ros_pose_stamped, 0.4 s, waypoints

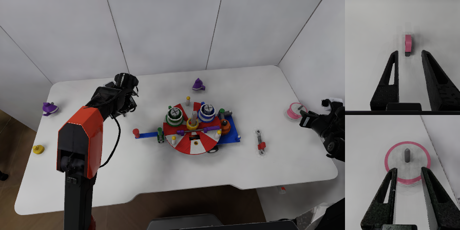R 390 -504 87, 84 -20 -50, -23 -97 0, 26. L 488 235 57, 43 22 -88, 47 -88 1, 25. Camera 73 61 688, 51 -5 -86, -9 -100 0
right_pose: {position: {x: 0.3904, y: -0.5045, z: 0.0872}, orientation: {x: 0.861, y: -0.103, z: 0.494, w: 0.057}}
right_gripper: {position: 0.0256}
left_pose: {position: {x: 0.4880, y: 0.2353, z: 0.0574}, orientation: {x: -0.939, y: -0.237, z: -0.242, w: 0.058}}
left_gripper: {position: 0.0252}

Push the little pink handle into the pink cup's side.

right_pose: {position: {x: 0.4287, y: -0.5115, z: 0.0654}, orientation: {x: 0.862, y: -0.095, z: 0.496, w: 0.053}}
right_gripper: {position: 0.0247}
left_pose: {position: {x: 0.5062, y: 0.2467, z: 0.0176}, orientation: {x: -0.940, y: -0.236, z: -0.239, w: 0.059}}
left_gripper: {position: 0.0253}
